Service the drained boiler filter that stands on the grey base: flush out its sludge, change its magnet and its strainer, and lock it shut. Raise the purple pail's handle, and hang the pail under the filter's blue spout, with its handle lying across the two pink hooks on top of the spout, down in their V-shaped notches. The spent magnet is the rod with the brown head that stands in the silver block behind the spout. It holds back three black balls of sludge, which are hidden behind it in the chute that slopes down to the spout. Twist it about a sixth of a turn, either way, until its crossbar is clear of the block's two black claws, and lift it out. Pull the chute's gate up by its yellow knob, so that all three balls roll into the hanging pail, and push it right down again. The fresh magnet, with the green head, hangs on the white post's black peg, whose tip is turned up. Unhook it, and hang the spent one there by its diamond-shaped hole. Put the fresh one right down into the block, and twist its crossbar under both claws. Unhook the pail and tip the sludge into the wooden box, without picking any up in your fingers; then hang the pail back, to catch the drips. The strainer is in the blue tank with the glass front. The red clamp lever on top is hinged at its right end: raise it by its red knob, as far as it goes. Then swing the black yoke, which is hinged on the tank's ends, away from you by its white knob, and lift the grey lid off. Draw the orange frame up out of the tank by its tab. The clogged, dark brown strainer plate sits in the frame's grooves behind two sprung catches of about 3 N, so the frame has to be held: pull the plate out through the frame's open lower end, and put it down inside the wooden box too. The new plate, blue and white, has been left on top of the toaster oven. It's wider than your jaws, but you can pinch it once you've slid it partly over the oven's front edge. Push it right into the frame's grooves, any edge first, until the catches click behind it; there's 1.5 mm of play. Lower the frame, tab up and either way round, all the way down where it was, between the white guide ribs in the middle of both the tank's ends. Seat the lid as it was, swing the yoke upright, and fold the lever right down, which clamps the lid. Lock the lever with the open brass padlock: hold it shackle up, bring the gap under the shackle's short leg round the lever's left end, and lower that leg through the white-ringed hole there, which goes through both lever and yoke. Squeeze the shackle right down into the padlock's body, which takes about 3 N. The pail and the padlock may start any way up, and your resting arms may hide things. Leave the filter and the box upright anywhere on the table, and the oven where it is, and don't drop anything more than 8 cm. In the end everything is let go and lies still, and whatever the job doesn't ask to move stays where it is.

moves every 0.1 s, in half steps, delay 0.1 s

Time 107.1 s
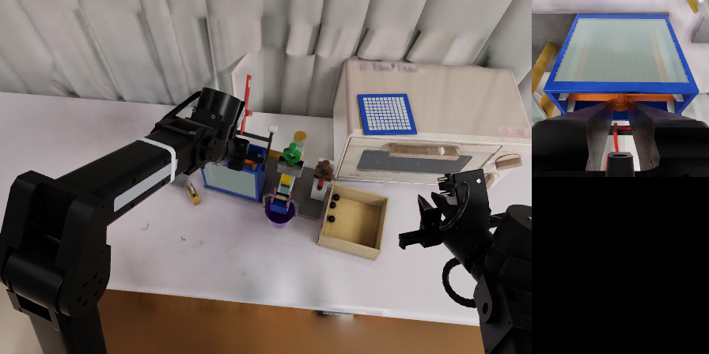C561 R563643321483550585402500480022 L482671360517586548405502531014

L498504498500500502487
L498504498500500502487
L498474498
L498442498
L500414498
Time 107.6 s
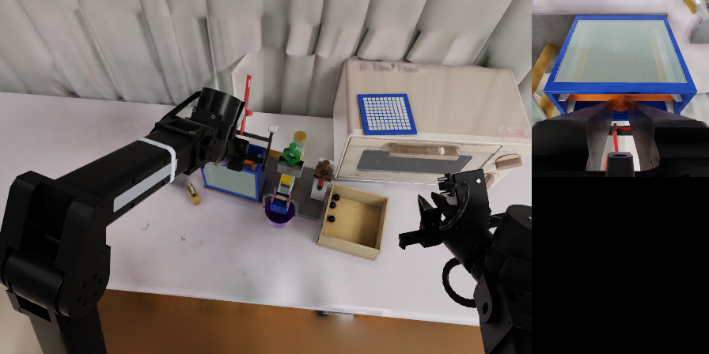C561 R563643321483550585402500480022 L482670360516586548405501531014

L500400498
L500402498500500500490
L500404498
L500404498
L500402498
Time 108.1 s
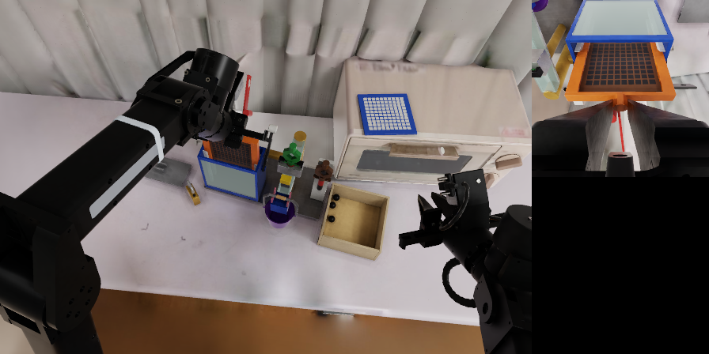C561 R563643321483550585402500480022 L482650360516587547405500531014

L502410498502498498490
L502422498
L506454464481484489490
L512478431461472476490
L517494411448464467490
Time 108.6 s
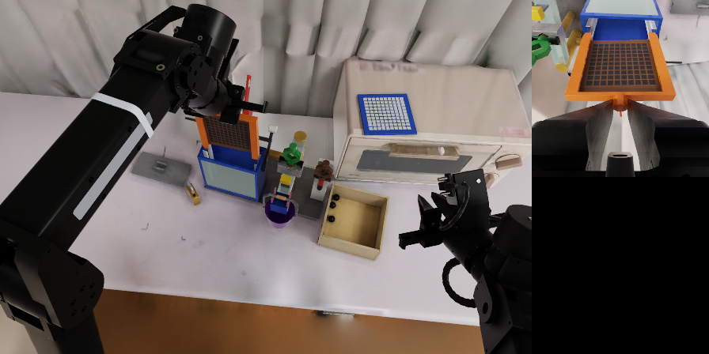C561 R563643321483550585402500480022 L482634355516590540403508523014

L517496411446462463490
L512496419448460463490
L506494424450460463490
L502494430450460461490
L500494436450460459490
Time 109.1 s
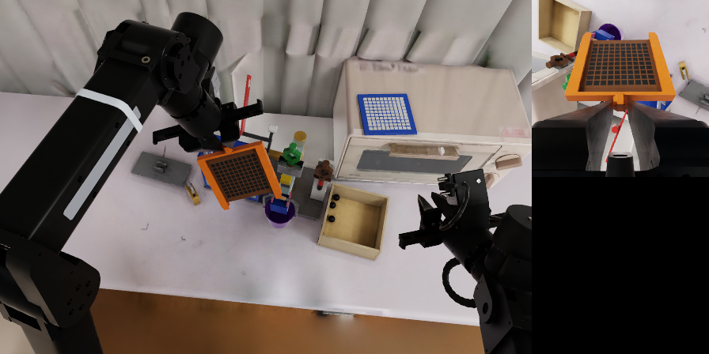C561 R563643321483550585402500480022 L483636337534594508408535484014

R468504504491498523500 L495500446452460459490
R434506506483496547500 L489502453454462456490
R408506507478494567500 L490504466454462456490
R400504508476496575500 L495506478454462456490
R398502510474498580500 L503508490452462459490
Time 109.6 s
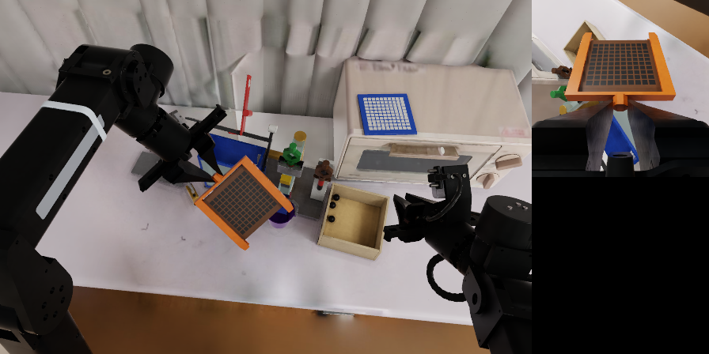C561 R548645322462551577409464480022 L479641328560579489431544442014

R398498512474498580500 L506512496450462461490
R400500510472498580500 L510514505448462463490
R400498510474498580500 L513512511446462463490
R400496512474498580500 L519514517446462465490
R401494514476498579500 L519514519444462465490
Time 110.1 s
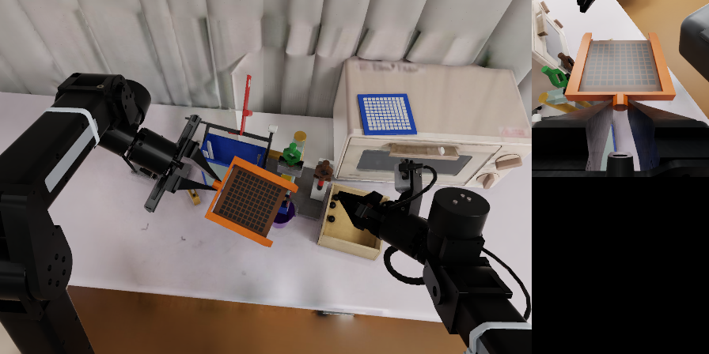C561 R525647323433535566448415493022 L479649329581556483463526411014

R417490513480498569500 L521512525444464465490
R432486510485498559500 L522512529444464467490
R462486506494500534500 L517498519465476476490
R486488503499500516500 L511484511485488487490
R500492504 L506478506495494490490
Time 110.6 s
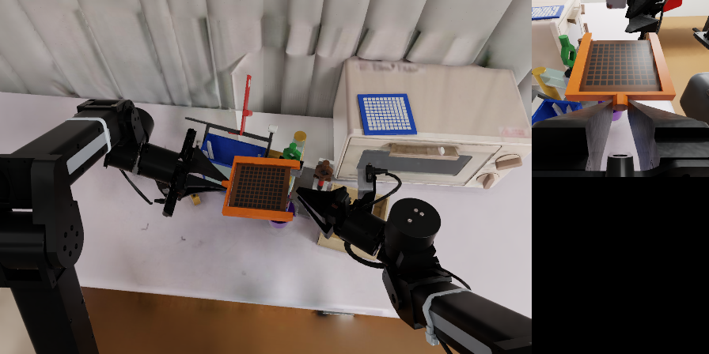C561 R511647325423516561482402503022 L482655333592538485484501401015

L504478504498496492490
L504478502498498492490
L504478502498498492490
L504484500498498494490
L502490500
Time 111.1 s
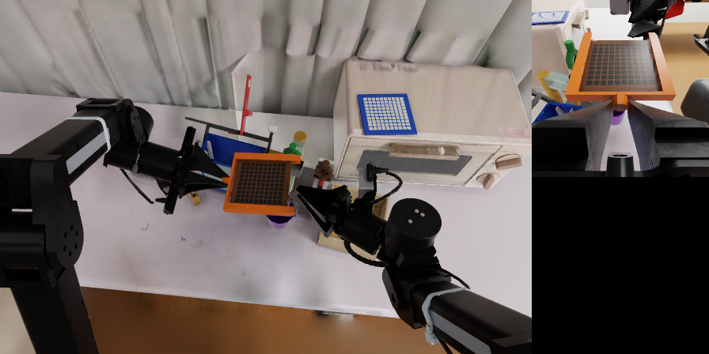C561 R511646325423515562483401503022 L482653334593534486486500401015

L502494500
hold
hold
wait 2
R490502509
R481504515
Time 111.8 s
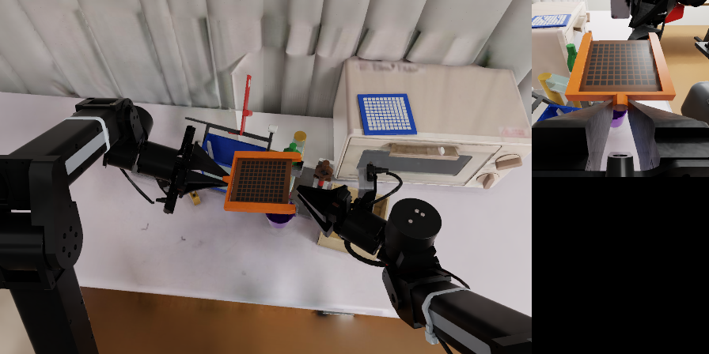C561 R511647326423515562483401503022 L482652334593534487486500401015

R473506520
R475506521
R475506521
R475504523
R485502515
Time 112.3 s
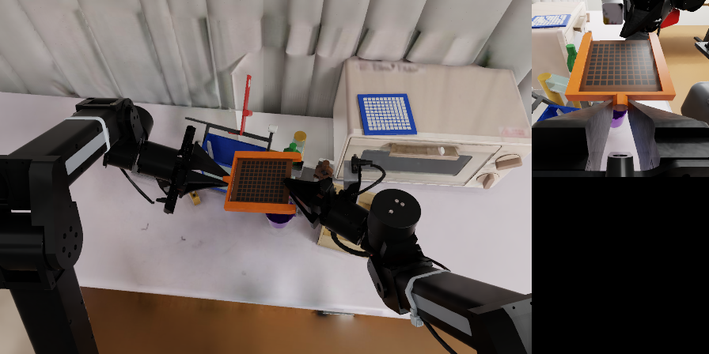C561 R505648331422515561483402502022 L482652334593534487486500401015

R494502504
hold
hold
R498502500498500502478
R498502500498500502478
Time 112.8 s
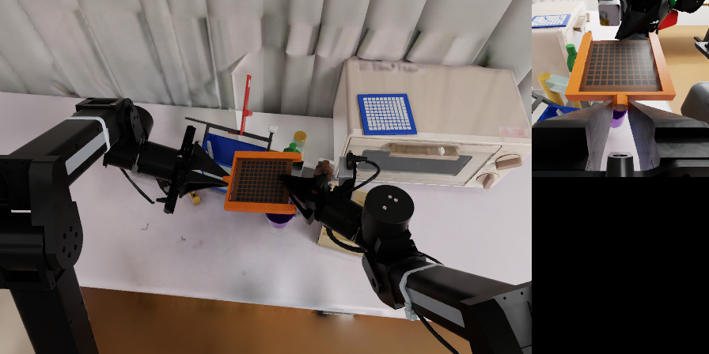C561 R504648331423515562483401502016 L482652334593534487486500401015

R500502498498500502490
hold
hold
hold
R502500500 L496502500
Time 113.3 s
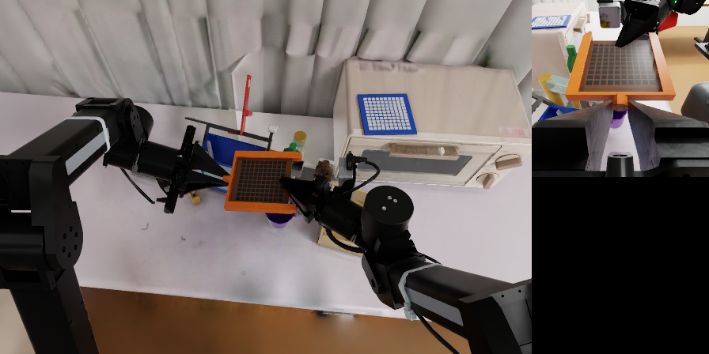C561 R504648331423515562484401503004 L483652334593533487486500401015

R504500500 L494502500
R510500499 L490504501
R514500497 L484506501
R522500497 L478508503
R528500498 L472510506
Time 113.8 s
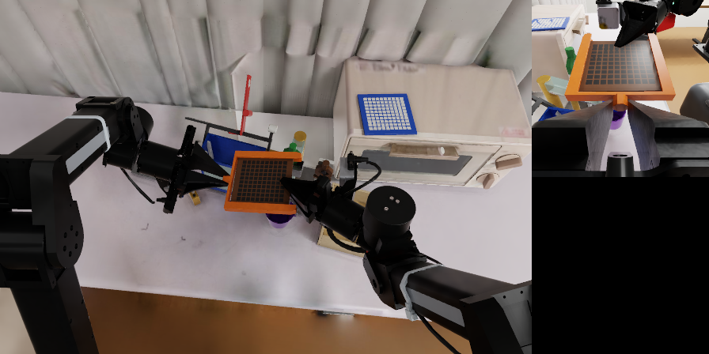C561 R505648331422514561484401502004 L483652333593532486485499401015

R534498500 L462514508
R530496496 L462514504
R532498494 L464516502
R532498494 L464516502
R532496494 L464516502
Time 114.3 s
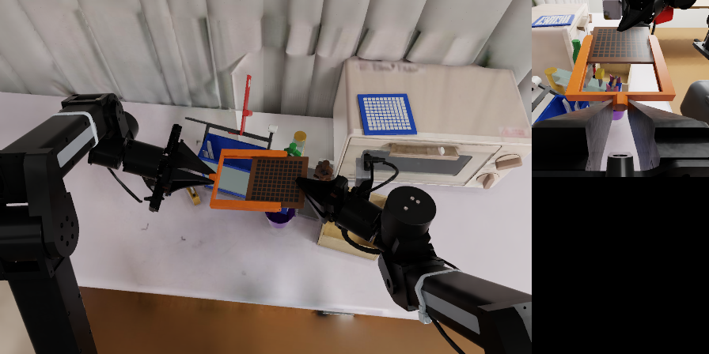C561 R513647330423514562485401503004 L475653335594532487487500401015

R530496494 L464514502
R528496494 L466514502
R526496495 L468514500
R522496495 L474514499
R516496495 L478512499
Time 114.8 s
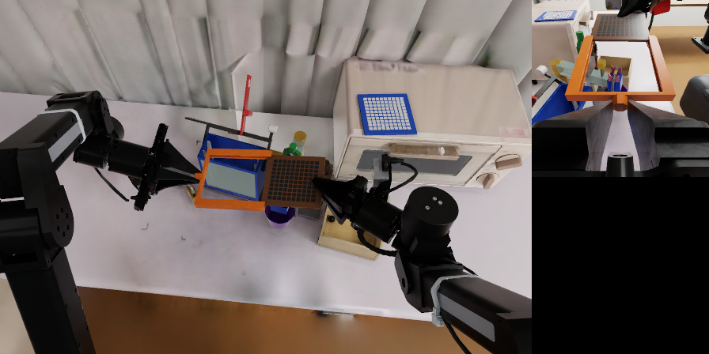C561 R519646330423514563485401504004 L469654336594533488487500401014

R508498496 L488510497
R502498496 L494508494
L496508494
L496508494
L496508494
L496508494
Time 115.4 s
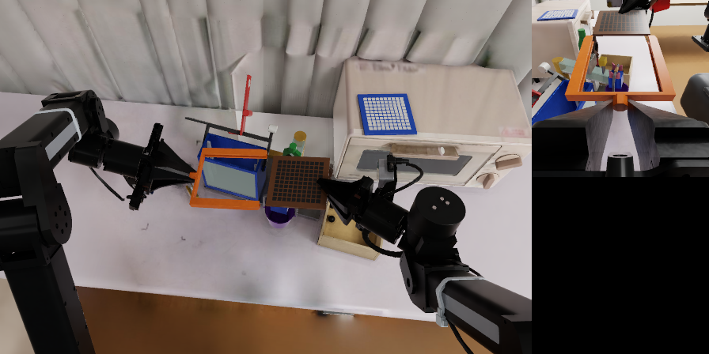C561 R520646329423514562484401503004 L467654336594533488487501401014

L498508496
L498504498
hold
hold
hold
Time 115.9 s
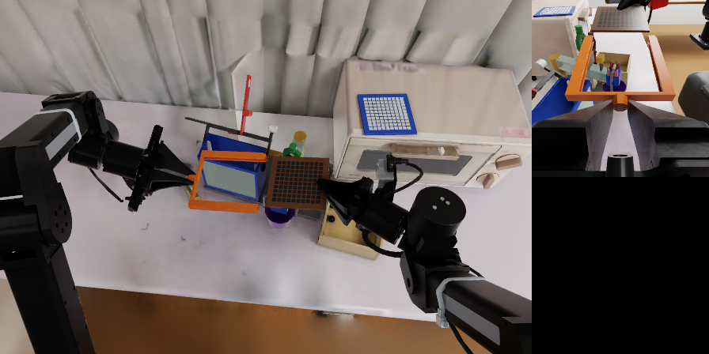C561 R520646329423514562484401503004 L467655336593534487486500401014

hold
R529524484502504492497 L466496500500480500490
R556550469503508484497 L430492498500458500490
R574568460503512478497 L394482506502436500490
R576570460503512476497 L382478511504428498490
R573568474499512476497 L382478511504428498490
R569566486495512474497 L382478511504428498490
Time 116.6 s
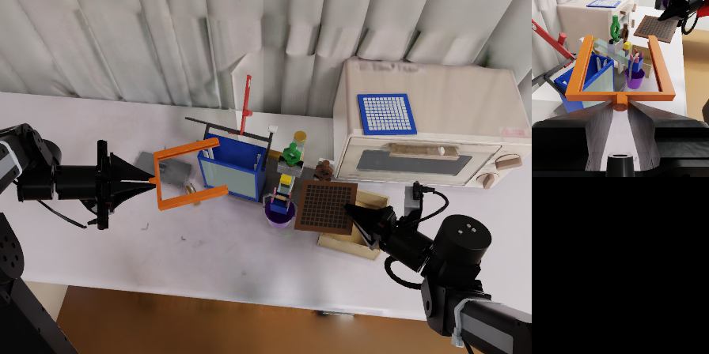C561 R536659321432525569470405505004 L444653334589535529531498405015

R565570518491510474497 L404478511504442498490
R563576545487508477497 L423480512504454498490
R551564555489506481497 L461486510504476496490
R539552550491504482497 L484488507504490498490
R520550529493500484497 L500490506
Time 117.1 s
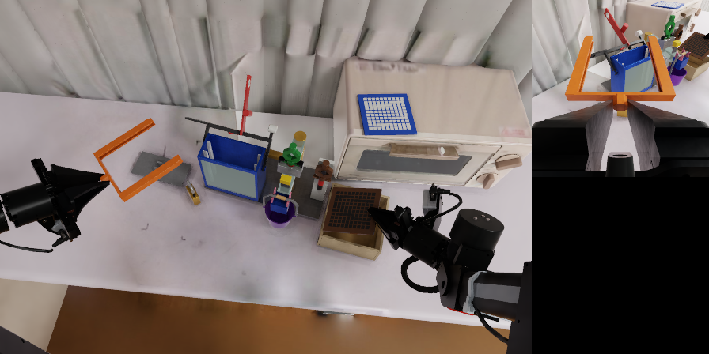C561 R549674330441541570456412515004 L429651335576535555559498419014

R509552514493500486497 L500492504
R500552504495500488497 L500492504
R498546504497500490497 L500492504
R500536506500502492497 L500492504
R500532504 L500496502
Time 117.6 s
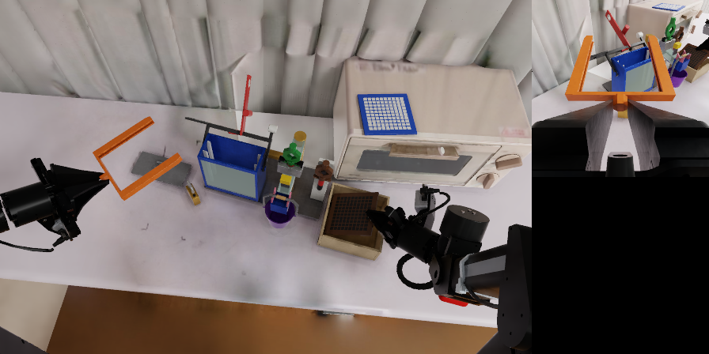C561 R550684331445548568449416518004 L429650335576534555559498419014

R500520502
R500510500
R500504500500500500514
R500504500500500500511
R500504500500500500508
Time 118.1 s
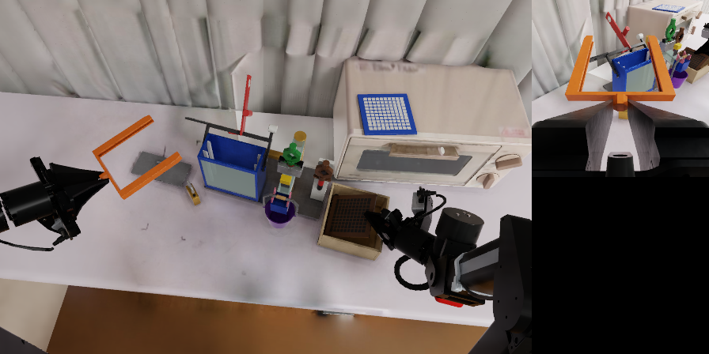C561 R550687332446548569448416517010 L429650335576533556559499419014

hold
hold
hold
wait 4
R514490495
R528482490
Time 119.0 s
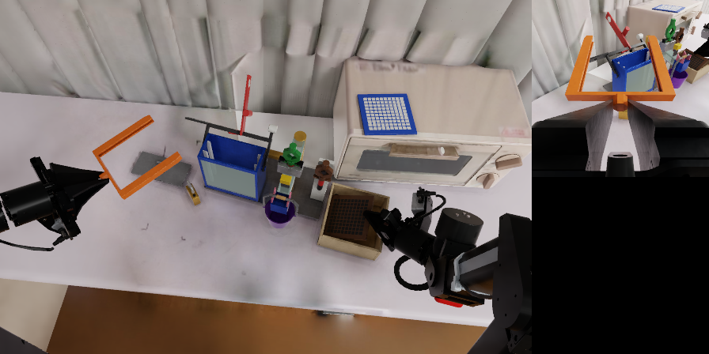C561 R550687331446548569448416518014 L429650335576533556559499419014

R532466494502500498536
R526456499502500498536
R521428513505502490523
R521404525507506486505
R518390539507502474500
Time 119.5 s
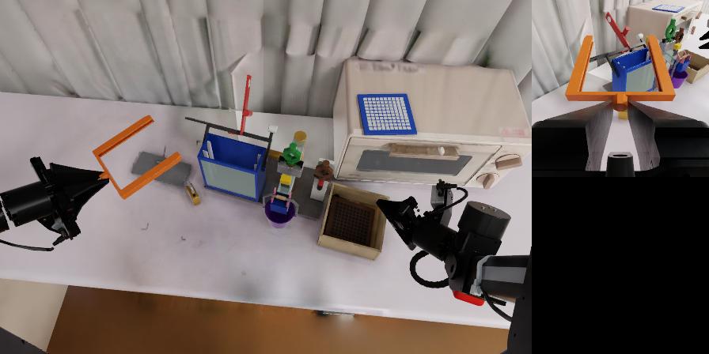C561 R557672333450548572444419515049 L429650335576533556559499419014

R514392543502500468500
R505400550494492458500
R499408554487486449500
R492424565481478439500
R490440573476476431500
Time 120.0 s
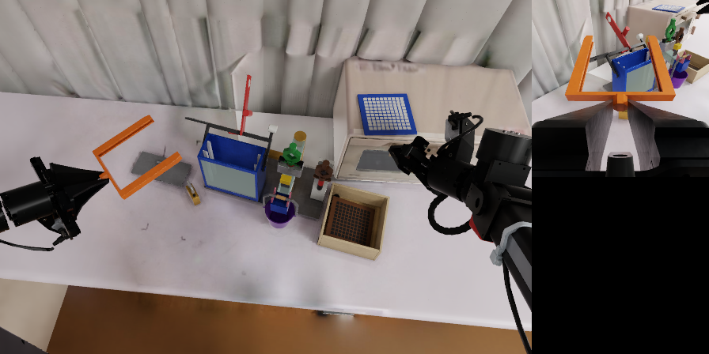C561 R558648347461560570422439509049 L429650335576533556559499419014

R493472587476478433500
R499490596480482437500
R508514604485490447500
R512524606487494453500
R514530599492496460500
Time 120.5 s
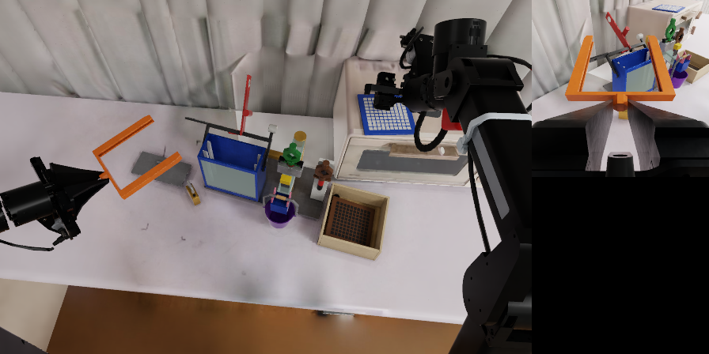C561 R556642376487581558401485499049 L429650335576533556559499419014

R513534587494498466500
R509522546495500480500
R507514510495502490500
R506500496
R504496500
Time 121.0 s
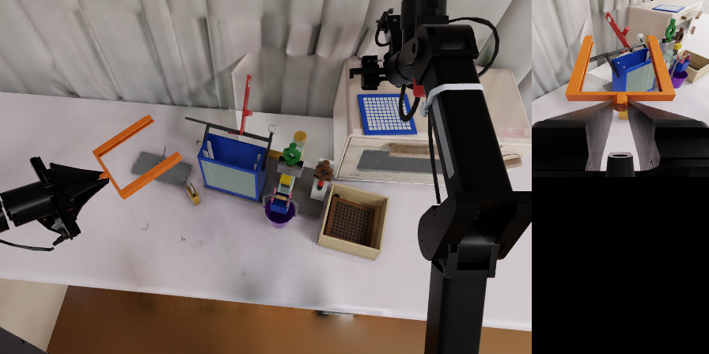C561 R557647387498583555400499497049 L429650335576533556559499419014

R504496500
R502496500
hold
hold
hold
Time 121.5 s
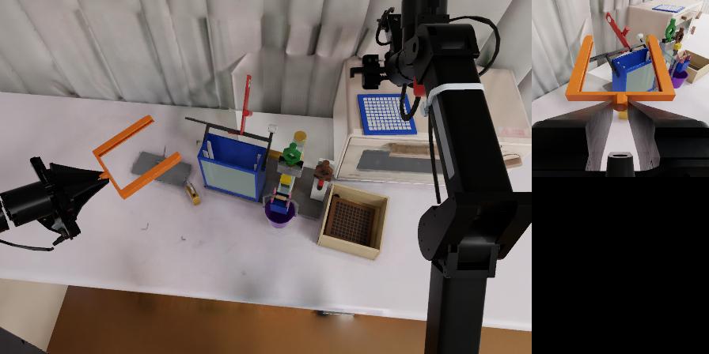C561 R557647387499583555400500498049 L429650335576533556559499419015

hold
R500514500
R500528500
R500532500
R500522504
R500512506
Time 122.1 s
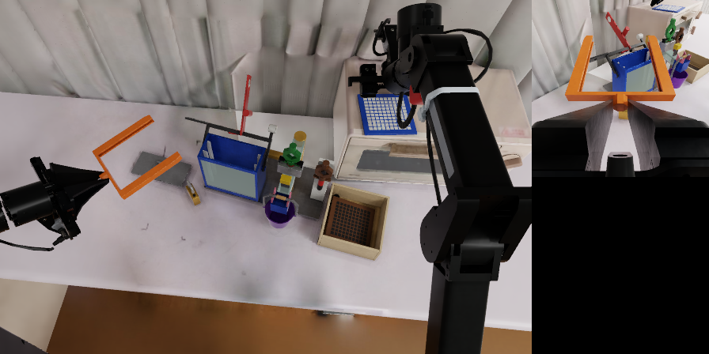C561 R557653386499584554400500498049 L429650335576533556559499419015

R500512504
R500510500
R500510498
R501510484496504500500
R502510472496508500500
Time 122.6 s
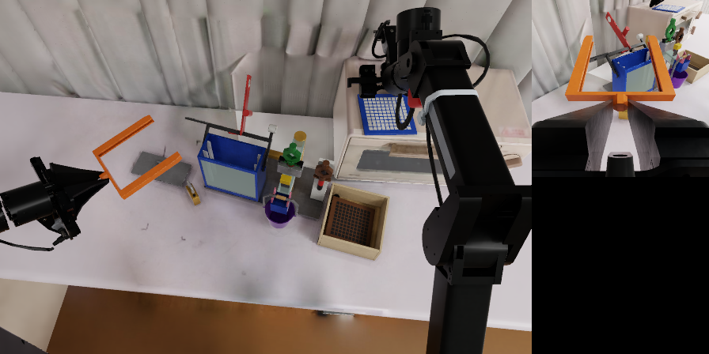C561 R557653387499582557400500498049 L429650335576533556559499419015

R502510462496510500500
R504510462496510502500
R504510462496510502500
R504512460496510502500
R502512472496508500500
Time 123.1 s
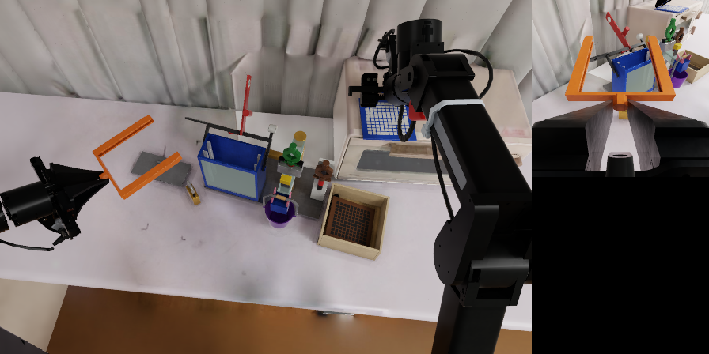C561 R558652380503582557400500505049 L429650335576533556559499419015

R501512484494504500500
R499514490494502500500
R499514490494502500500
R499514490494500500500
R499514490
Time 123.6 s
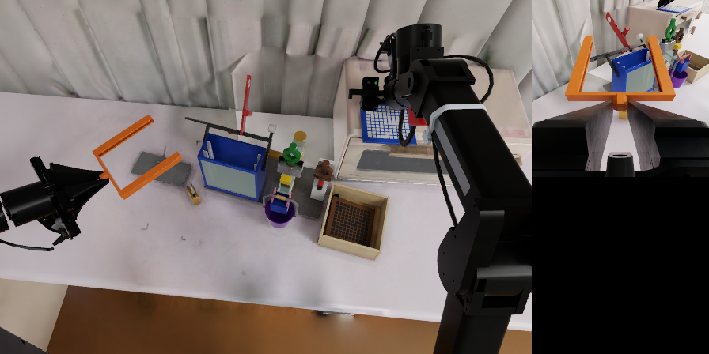C561 R558652379504582557400500507049 L429650335576533556559499419015

R500512492
R500510492
R500510492
R500510494
R500510494
R500510494
R500508494
R500508494
R502508494
R500508494
R500506496
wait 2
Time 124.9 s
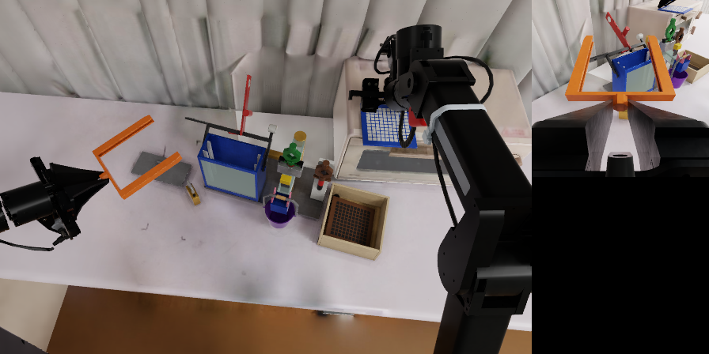C561 R558653378504582556400500507050 L429650335576533556559499419015

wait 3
R500498506
R501494514
R501480520
R502464528
R501440522508500500500
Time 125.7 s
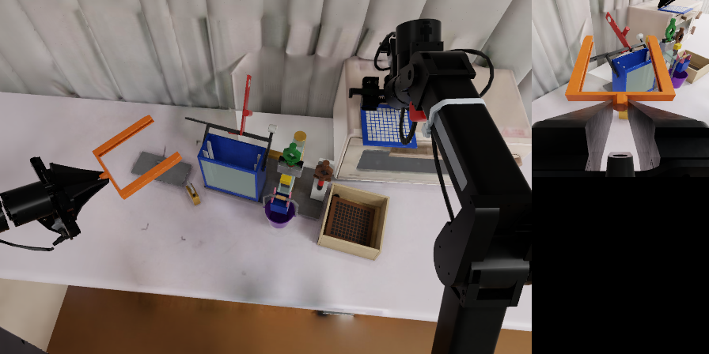C561 R558653378504586551400500507050 L429650335576533556559499419015

R503420512512500499500
R500400494518500499500
R499396478524500499500
R496402456536502498500
R493414446548502497500
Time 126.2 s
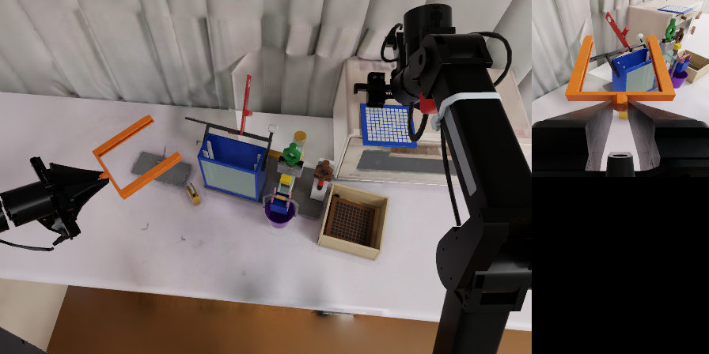C561 R558644370504588548400500507050 L429650335576533556559499419015

R493424452558506501468
R498430462562510503468
R501450478563526517479
R501468488564540531500
R504476494564552543500
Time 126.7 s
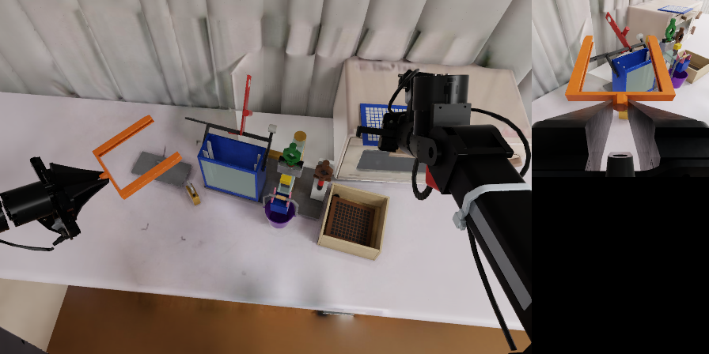C561 R556645350506572569402489519017 L429650335576533556559499419015

R504474496569556548500
R502462500573558550500
R502458502573558552500
R501448510575556554500
R501444514575554556500
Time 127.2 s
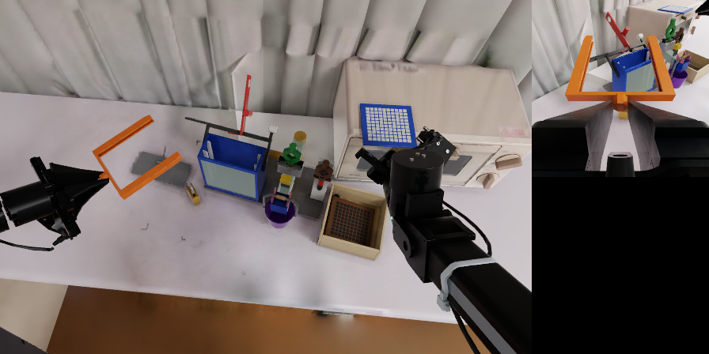C561 R556653344516553583425452545017 L429650335576533556559499419015

R503444516577548558500
R505450514577544560500
R505450514580538562500
R505450512582536564500
R505450510580532564500
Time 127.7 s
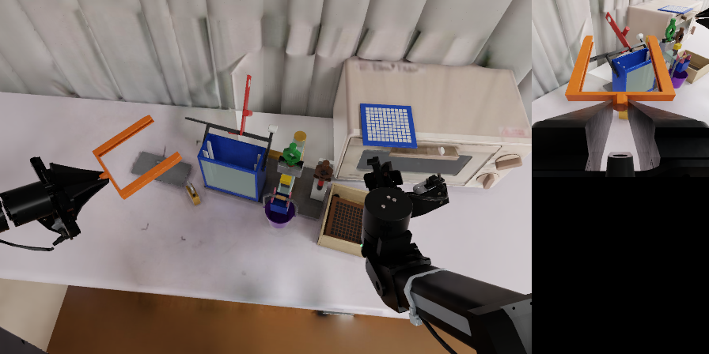C561 R556657344531527591467413537017 L429650335576533556559499419015

R506450508578530562500
R506446508558520541500
R504442504539510522500
R502442506527504511500
R502450506522504507500
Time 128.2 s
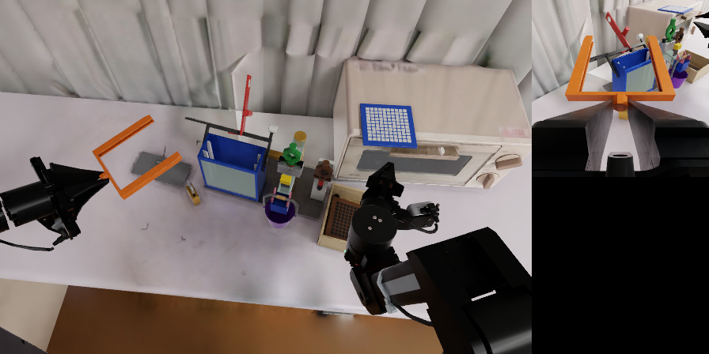C561 R556658344540510591498401512017 L429650335576533556559499419015

R502452504520504505500
R502452504520502505500
R500462504516502503500
R500476502510500501500
R500488500
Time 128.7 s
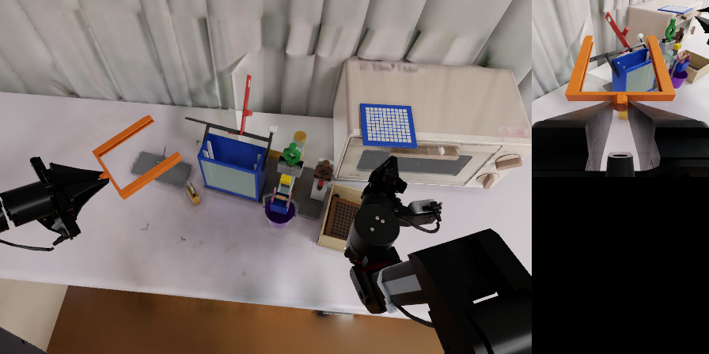C561 R556652345541503591500400503017 L429650335576533556559499419015

R500494500
hold
hold
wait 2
R501502516
R502504532
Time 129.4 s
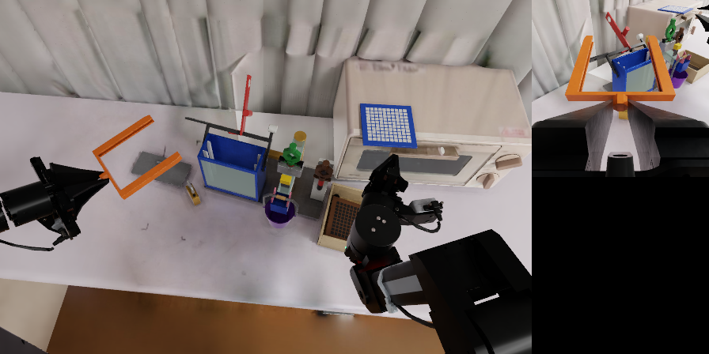C561 R557651345541502591500400502017 L429650335576533556559499419015

R500506540500500500500
R498508538
R500506536
R500506536
R499506524
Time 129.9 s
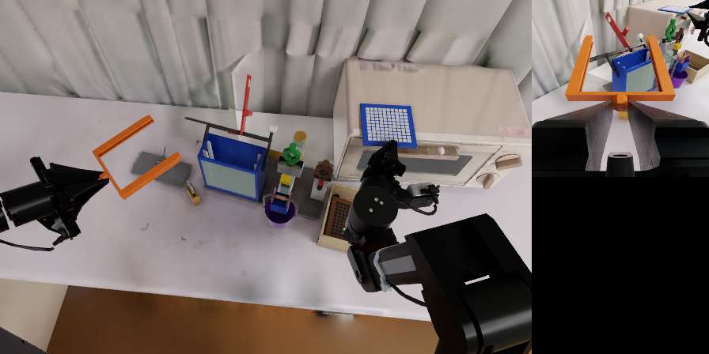C561 R557651354542501591500400501017 L429650335576533556559499419015

R499508510
R498506502498498500483
R498506502500500500483
R498506502500500500494
R498504502
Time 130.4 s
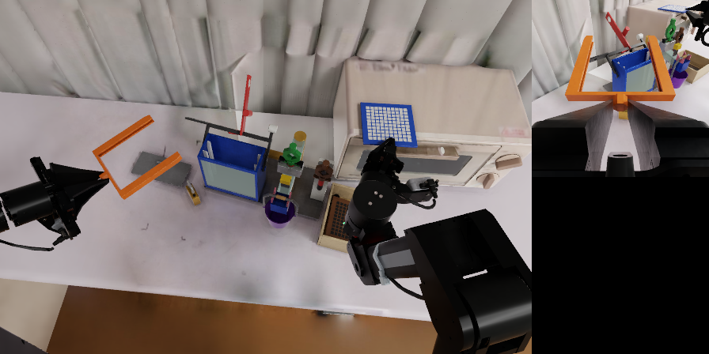C561 R557652355541502591500400502004 L429650335576533556559499419015

hold
hold
R498484498500496500497 L530500500500512500490
R496468498500492500497 L562502499500526500490
R487450485498466498497 L592504497500538500490
R476444471496442494497 L604508494500544500490
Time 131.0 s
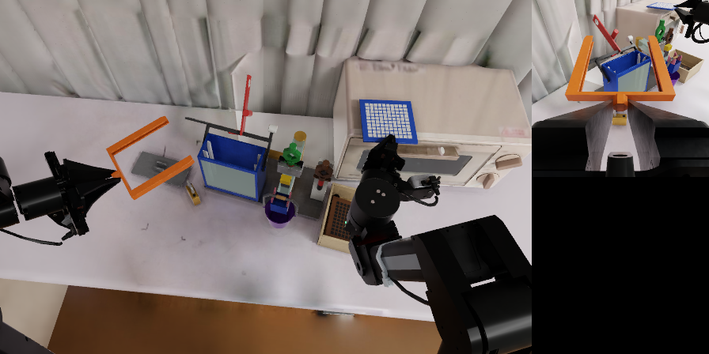C561 R556647354534502594500400502004 L439650335583533545547500412015

R466444464494426492497 L608508494500546500490
R456448460493420490497 L608508492498546500490
R451464453492418492497 L606508490498546502490
R447474447490418493497 L606508490498546502490
R447494439488420493497 L602510490498544502490
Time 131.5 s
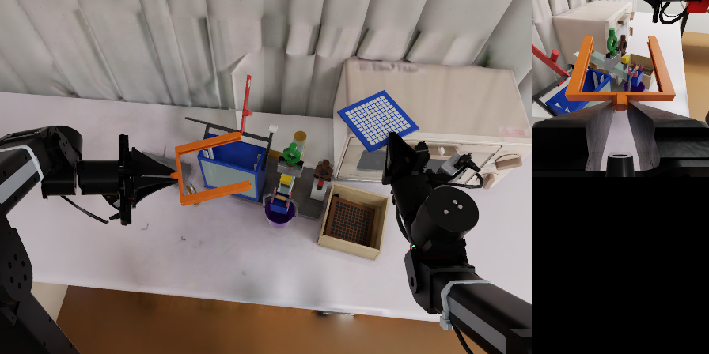C561 R549635344476506597493400504004 L465651335594532511511500401015

R446506435490420493497 L598508491498542502490
R448518437492418494497 L576508492498534502490
R450522437494418494497 L560508493496528502490
R457530440494422494497 L528508494496516502490
R461532442496426494497 L510506493496506502490
